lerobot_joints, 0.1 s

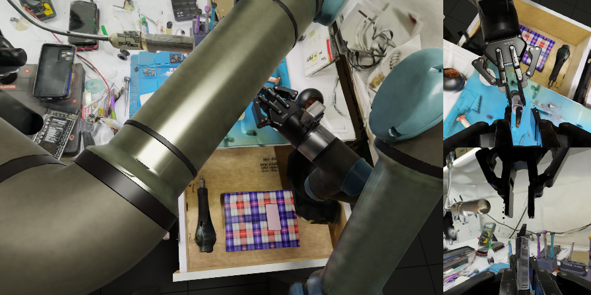R joints 72 -45 136 -266 -34 182, 540 -103 165, 79 61 -6, 60 -79 -11, 17. L joints 50 -55 56 -81 -105 -63, 565 -89 237, -31 -7 -95, -41 91 7, 26. Camera 193 42 776, 32 -9 -94, -9 -99 6
{"right_j1.pos": 71.8, "right_j2.pos": -45.0, "right_j3.pos": 136.0, "right_j4.pos": -265.5, "right_j5.pos": -34.2, "right_j6.pos": 182.0, "right_grip.pos": 19, "left_j1.pos": 49.9, "left_j2.pos": -55.0, "left_j3.pos": 56.4, "left_j4.pos": -80.8, "left_j5.pos": -104.6, "left_j6.pos": -63.0, "left_grip.pos": 29}

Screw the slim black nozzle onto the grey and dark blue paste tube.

{"right_j1.pos": 71.8, "right_j2.pos": -45.0, "right_j3.pos": 136.0, "right_j4.pos": -265.5, "right_j5.pos": -34.2, "right_j6.pos": 182.0, "right_grip.pos": 0, "left_j1.pos": 50.7, "left_j2.pos": -53.0, "left_j3.pos": 54.8, "left_j4.pos": -78.8, "left_j5.pos": -107.1, "left_j6.pos": -51.9, "left_grip.pos": 29}
